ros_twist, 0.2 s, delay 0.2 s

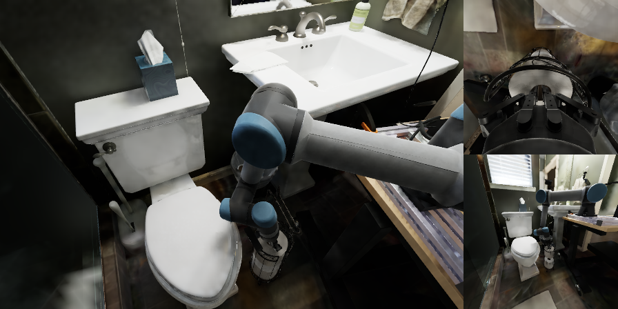R 340 -87 347, -23 -6 -97, 31 -95 -2, 11. Camera 565 273 1275, -11 -68 -72, -99 16 0

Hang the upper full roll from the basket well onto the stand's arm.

twist: {linear: {x: 0.004, y: 0.000, z: 0.058}, angular: {x: -0.03, y: 0.03, z: 0.00}}
gripper: {position: 0.040}
